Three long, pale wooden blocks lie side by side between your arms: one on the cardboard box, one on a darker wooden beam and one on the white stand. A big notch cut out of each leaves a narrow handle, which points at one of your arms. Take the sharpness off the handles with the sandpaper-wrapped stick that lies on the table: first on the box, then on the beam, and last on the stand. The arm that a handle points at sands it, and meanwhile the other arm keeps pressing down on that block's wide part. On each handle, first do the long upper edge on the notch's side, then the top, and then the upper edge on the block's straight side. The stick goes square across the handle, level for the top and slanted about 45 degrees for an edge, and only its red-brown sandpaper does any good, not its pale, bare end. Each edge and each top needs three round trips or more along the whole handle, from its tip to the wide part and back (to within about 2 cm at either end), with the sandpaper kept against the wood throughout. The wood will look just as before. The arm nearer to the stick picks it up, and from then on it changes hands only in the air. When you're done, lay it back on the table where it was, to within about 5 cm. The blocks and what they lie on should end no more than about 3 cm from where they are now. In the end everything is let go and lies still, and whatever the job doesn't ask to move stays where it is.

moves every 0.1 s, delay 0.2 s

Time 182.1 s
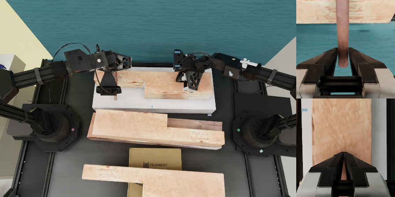C569 R527691341450587502501498600000 L458677351500589546400501500018

R501515497498499496500 L465497499502501498490
R502516497498499496500 L471498500
R502516497498500496500 L480499499502500499490
R502516497498499496500 L486499498
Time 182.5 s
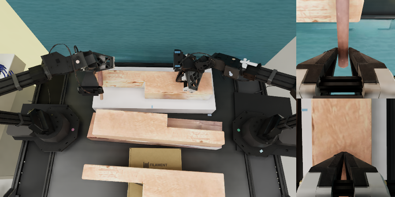C569 R527691341450587502501498600000 L444677351501588547400501500017

R501516497498499496500 L494499499503501499490
R501516496498499496500 L498500501504501499490
R501516497498499496500
R502515497498499496500
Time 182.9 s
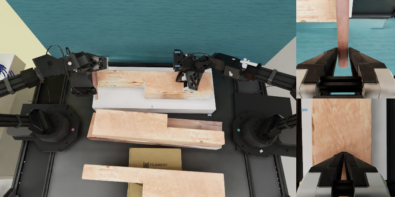C569 R527691341450587502501498600000 L441677351502587549400502500017

R502516497498499496500
R502516497498499496500
R502516497498499496500
R502516496498499496500
